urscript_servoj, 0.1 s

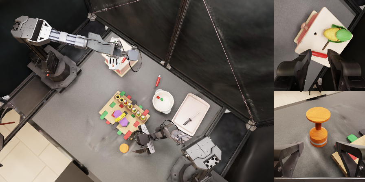R joints -21 18 52 91 56 -160, -64 -132 40, -73 47 -49, 53 85 1, 61. L joints 29 0 13 22 80 -7, 235 208 187, 28 20 -94, 79 50 35, 32. Camera -63 -174 1107, 22 18 -96, 61 -79 -1
servoj([-0.3738, 0.3223, 0.9141, 1.5804, 0.9848, -2.7855]) # right
rq_move(6) # right
servoj([0.5073, 0.0012, 0.2205, 0.3821, 1.4018, -0.1291]) # left
rq_move(126) # left

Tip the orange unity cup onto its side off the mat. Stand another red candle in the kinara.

servoj([-0.3683, 0.3275, 0.9129, 1.5754, 0.9824, -2.7863]) # right
rq_move(2) # right
servoj([0.6028, 0.0411, 0.1261, 0.2536, 1.4120, -0.3876]) # left
rq_move(112) # left
